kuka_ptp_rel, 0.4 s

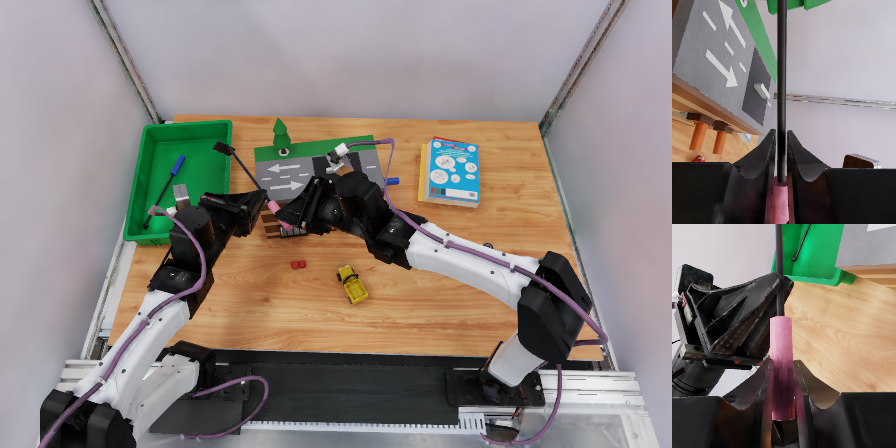R joints 54 93 72 4 -5 58, 270 129 259, 50 81 -30, 29 -49 -82, 16. L joints -14 49 31 7 1 -85, 318 185 252, 95 -26 -19, 17 -12 98, 5. Camera -164 19 960, 51 1 -86, 2 -100 0

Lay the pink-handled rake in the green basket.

R: PTP_REL {A1 0.00, A2 0.00, A3 0.00, A4 -0.01, A5 0.00, A6 0.08}
R: GRIP(44.4)
L: PTP_REL {A1 0.00, A2 0.00, A3 0.00, A4 0.00, A5 0.00, A6 0.08}
L: GRIP(0.0)
